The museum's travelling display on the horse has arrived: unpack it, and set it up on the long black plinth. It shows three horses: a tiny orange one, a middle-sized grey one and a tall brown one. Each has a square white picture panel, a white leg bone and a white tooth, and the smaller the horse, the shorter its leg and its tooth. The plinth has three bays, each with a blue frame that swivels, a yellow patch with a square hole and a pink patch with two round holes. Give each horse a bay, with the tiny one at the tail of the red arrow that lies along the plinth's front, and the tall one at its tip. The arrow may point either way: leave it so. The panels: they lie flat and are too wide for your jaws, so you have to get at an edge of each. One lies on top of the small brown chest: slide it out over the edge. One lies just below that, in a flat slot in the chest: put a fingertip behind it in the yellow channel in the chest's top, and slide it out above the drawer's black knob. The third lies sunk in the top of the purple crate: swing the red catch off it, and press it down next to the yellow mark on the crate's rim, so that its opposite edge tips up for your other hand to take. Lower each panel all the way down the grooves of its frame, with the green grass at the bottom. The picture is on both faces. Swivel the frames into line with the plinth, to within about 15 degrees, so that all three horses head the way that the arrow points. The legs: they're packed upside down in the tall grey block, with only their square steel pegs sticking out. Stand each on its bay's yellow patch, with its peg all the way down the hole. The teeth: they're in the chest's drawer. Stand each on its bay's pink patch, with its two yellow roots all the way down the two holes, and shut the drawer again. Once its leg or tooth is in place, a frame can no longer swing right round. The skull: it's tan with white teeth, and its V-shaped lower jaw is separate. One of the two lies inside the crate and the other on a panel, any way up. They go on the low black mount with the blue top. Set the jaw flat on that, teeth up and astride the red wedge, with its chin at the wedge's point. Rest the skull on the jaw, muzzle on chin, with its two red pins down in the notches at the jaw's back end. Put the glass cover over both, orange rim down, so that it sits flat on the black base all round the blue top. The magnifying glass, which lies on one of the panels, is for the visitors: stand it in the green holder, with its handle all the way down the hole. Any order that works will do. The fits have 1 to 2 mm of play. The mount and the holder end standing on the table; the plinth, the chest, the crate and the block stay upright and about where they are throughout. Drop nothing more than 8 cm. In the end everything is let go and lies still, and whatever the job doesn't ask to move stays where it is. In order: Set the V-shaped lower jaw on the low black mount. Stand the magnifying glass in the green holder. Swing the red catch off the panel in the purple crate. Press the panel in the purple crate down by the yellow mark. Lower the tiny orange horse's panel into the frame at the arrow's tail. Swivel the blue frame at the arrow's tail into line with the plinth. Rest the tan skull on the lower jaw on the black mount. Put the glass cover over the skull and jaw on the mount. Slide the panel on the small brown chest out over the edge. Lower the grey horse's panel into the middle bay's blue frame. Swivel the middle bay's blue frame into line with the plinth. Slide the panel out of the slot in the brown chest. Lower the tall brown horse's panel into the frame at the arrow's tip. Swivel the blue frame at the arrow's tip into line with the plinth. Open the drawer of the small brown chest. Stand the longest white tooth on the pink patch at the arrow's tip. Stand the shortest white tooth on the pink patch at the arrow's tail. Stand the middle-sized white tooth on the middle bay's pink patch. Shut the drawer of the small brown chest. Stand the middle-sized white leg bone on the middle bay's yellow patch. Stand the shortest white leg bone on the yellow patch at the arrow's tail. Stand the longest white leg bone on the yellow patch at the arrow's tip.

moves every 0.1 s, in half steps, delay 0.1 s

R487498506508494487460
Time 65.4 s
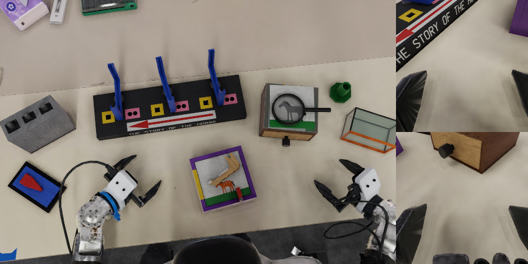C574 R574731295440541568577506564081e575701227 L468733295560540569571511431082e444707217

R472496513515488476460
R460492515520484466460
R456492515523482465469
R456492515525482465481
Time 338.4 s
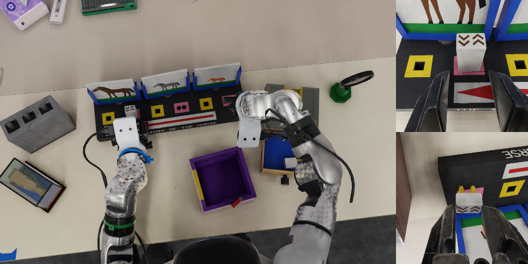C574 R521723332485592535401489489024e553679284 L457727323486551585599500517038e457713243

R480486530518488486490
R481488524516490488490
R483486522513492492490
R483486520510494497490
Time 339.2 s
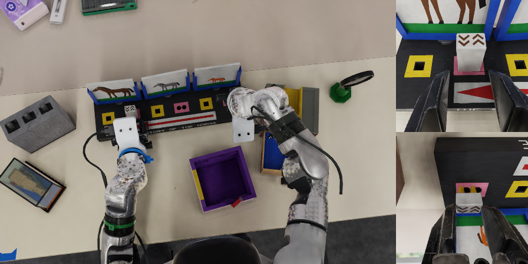C574 R519726337493591542401500483024e548679286 L457727323486551585599500517038e457713243

R487490504
R488490502
R488490502
R488488501
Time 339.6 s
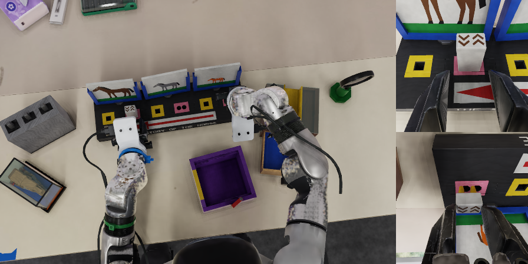C574 R519726338492590542401500483024e548679286 L457727323486551585599500517038e457713243

R488490501
R490490501
R492490503
R494490503
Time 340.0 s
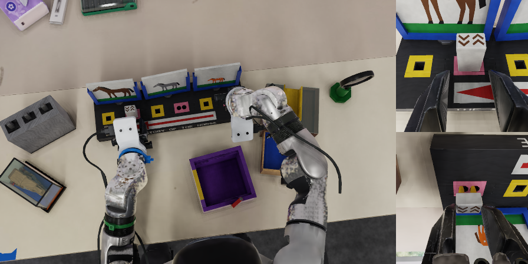C574 R518726337492590542402500481024e547679286 L457727323486551585599500517038e457713243

R496492503
R500496502
hold
hold
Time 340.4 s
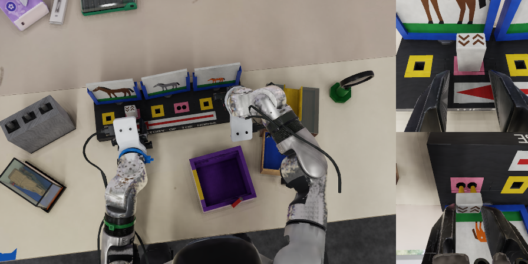C574 R518725338492590543402500481024e547678286 L457727323486551585599500517038e457713243

hold
R500502500
R502504500504500500490
R502506500
R502508502
R502510502
R502512500
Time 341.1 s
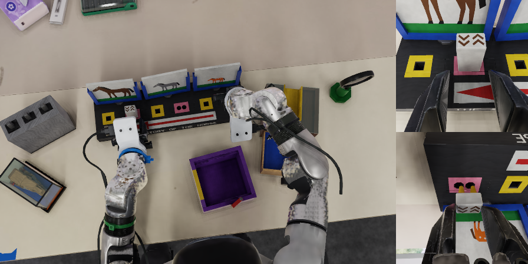C574 R517725338490589544402499480024e548679286 L457727323486551585599500517038e457713243

R504514499
R504516499
R504516500
R504516500
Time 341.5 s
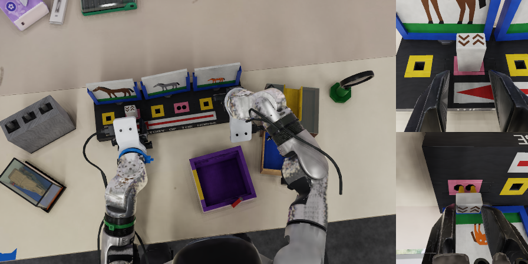C574 R517726338490589545402499481024e548680285 L457727323486551585599500517038e457713243

R504518499
R502518498
R502518498
R502518498
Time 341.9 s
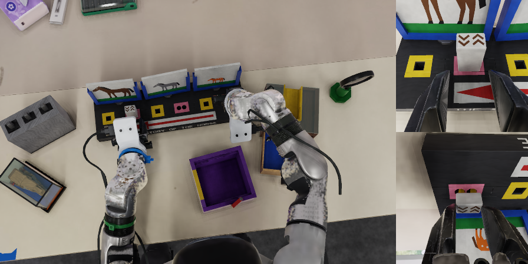C574 R517728338490589545402499481024e548680285 L457727323486551585599500517038e457713243

R502516498
R502512498
R502508498
R502508498
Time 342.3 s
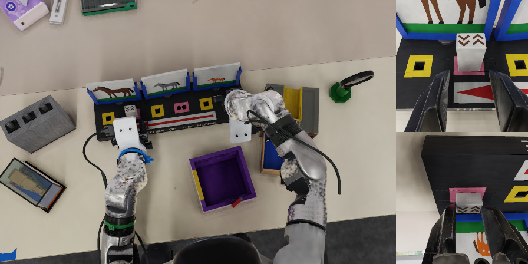C574 R517729338491589545402499481024e547681285 L457727323486551585599500517038e457713243

R502508498
R502508498
R502506498
R500504498
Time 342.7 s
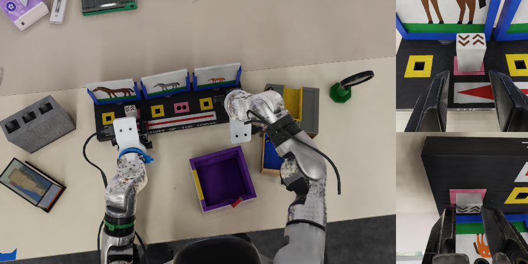C574 R517729338491589545402499481024e547681285 L457727323486551585599500517038e457713243

R500504498
R500504498
R500504498
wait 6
R500502498498500500514
R500504498498500500514
R500502498498500500512
R502494502
R501494504
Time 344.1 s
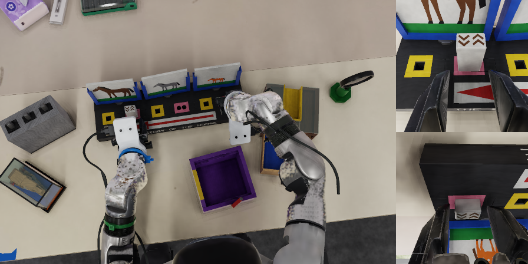C574 R517731337491590543402499481036e547681285 L457727323486551585599500517038e457713243

R501494504
R501494504
R501482490
R505470478
R520446452492496503500
R536430434483494504500
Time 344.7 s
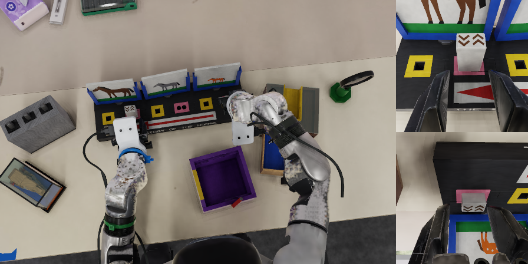C574 R520727336493589544402501482036e551681284 L457727323486551585599500517038e457713243

R543432431479492503510
R536446434479492505510
R536458438481494506505
R546476439479498503500
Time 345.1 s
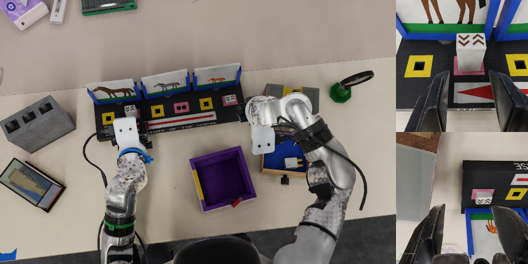C574 R529716326493593535402500480045e560677281 L457727323486551585599500517038e457713243

R548492435476500501500
R551506434474500499500e546470467
R553516434474502499500e545470465
R553528434472504497500
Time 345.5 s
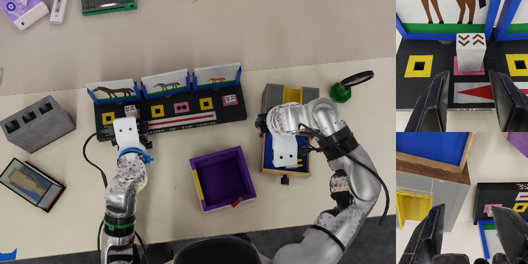C574 R539713316494597525402499482045e569673276 L457727323486551585599500517038e457713243

R544532437472506499500
R530524453480504500500
R525520463484504500500
R522518467486504498500
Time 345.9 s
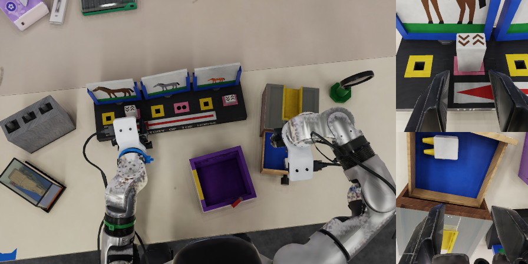C574 R547717308497599513401499485045e574670271 L457727323486551585599500517038e457713243

R526518467486506498500
R520516472488504499500
R517514476490504499500e509488489
R513512479492502501500e507488491
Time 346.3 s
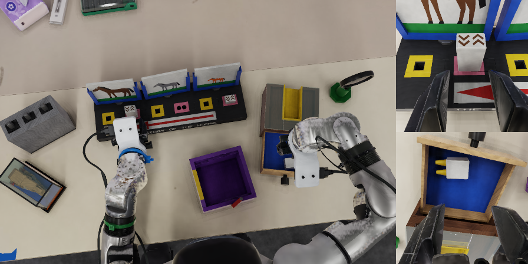C574 R551719303499600507401500487045e576670269 L457727323486551585599500517038e457713243

R516512482492504499500
R512516481492504499500
R514512482492504499500
R514512482492504499500
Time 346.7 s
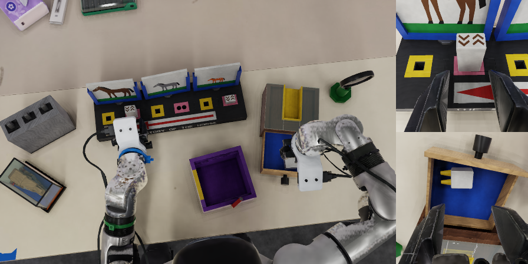C574 R553720301499600504401500488045e577668268 L457727323486551585599500517038e457713243

R510508487494502499500
R505508491
R503506494
R503506494
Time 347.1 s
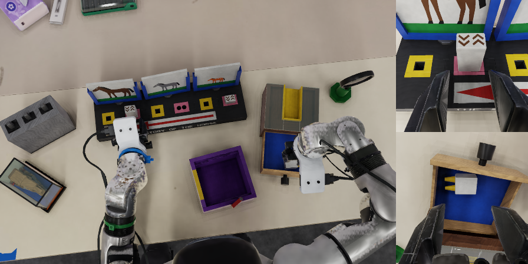C574 R554721300500600502401500488045e577668267 L457727323486551585599500517038e457713243

R503506494
R503506494
R502504496
hold
hold
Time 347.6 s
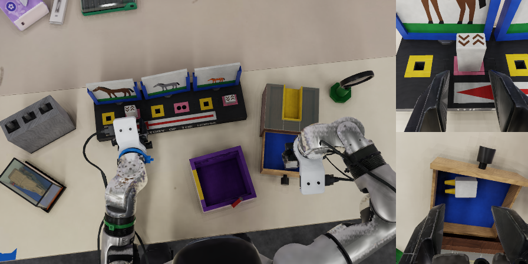C574 R554721299500600501401500489045e577669267 L457727323486551585599500517038e457713243

hold
R500516502
R500532504
R499536506
R497526508
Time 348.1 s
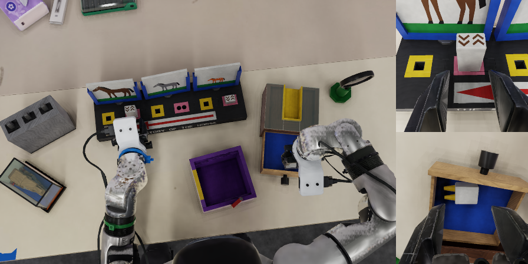C574 R554725298500600499401500489045e577670267 L457727323486551585599500517038e457713243

R499520508
R497518506
R500516504
R500516504
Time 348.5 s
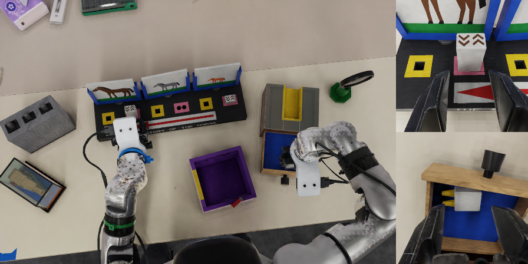C574 R554729299500600500401500489045e577673268 L457727323486551585599500517038e457713243

R500516504
R498516504
R500512504
R500506504
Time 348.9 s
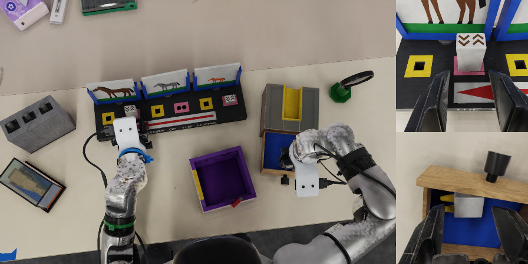C574 R554732299500600500401500489045e576674268 L457727323486551585599500517038e457713243

R500502504
R498500504502500500460
R498500504502500500460
R498500502502500500468
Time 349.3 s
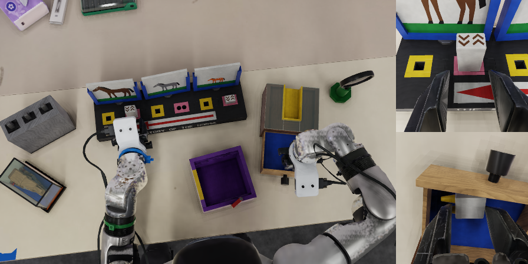C574 R554732299500600500401500489030e576675268 L457727323486551585599500517038e457713243

R498500502500500500472
R498500502500500500472
R498500500500500500472
hold
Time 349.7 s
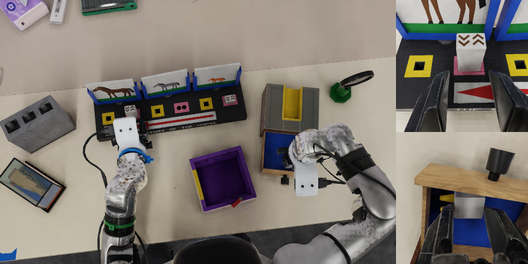C574 R554732299500600501401500489028e576675268 L457727323486551585599500517038e457713243

hold
hold
hold
hold
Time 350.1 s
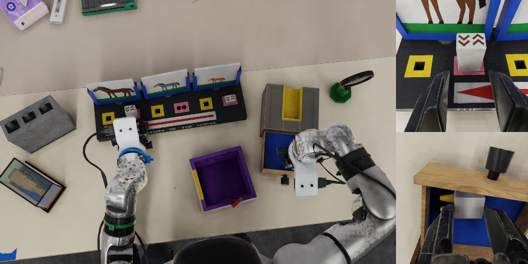C574 R554732299500600501401500489028e576674268 L457727323486551585599500517038e457713243

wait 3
R501470506 L500498498
R500442514 L500496496
R499448512 L500496496
R475462509501498512490 L512486487508510501500
R452464512505494525490 L523474479514522500500
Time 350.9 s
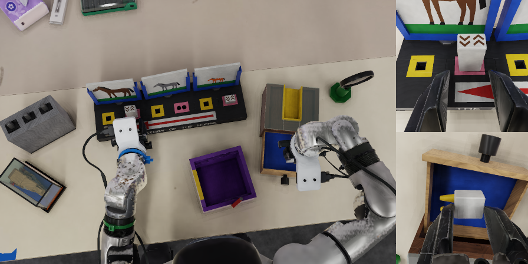C574 R553725301499600502401499489028e576671269 L457727322485551585599501517038e457713243

R450464516507492527490 L527470479516524500500
R439460517508490531490 L533464490516528498507
R433456518510490535490 L537464497519532496507
R444460515508492529490 L529472498514526498505
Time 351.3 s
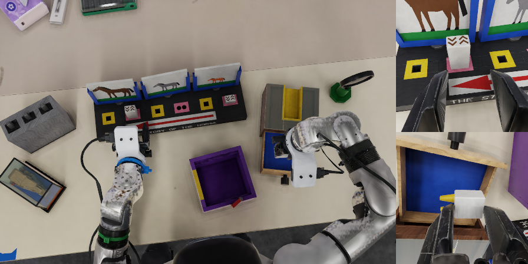C574 R545719303484599504402485484028e575670270 L460722319497543590600500503042e453713238

R442458515508490529490 L531474498515526496500
R436454514510488533490 L532472500515530496500
R444460511508490529490 L524478499510526497500
R444456513510492532490 L526476499512528498500
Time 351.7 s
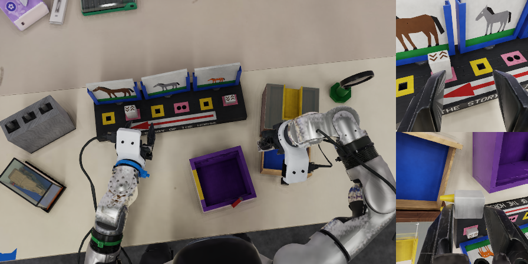C574 R535713305466594507408469478028e574670272 L465718319513536593599500486045e449711236

R438452512510490533490 L529476498512530498500
R444456513508492529490 L520480499512524499500
R446454511509492527490 L518480498510526499500
R440450513510490532490 L521478497512528499500
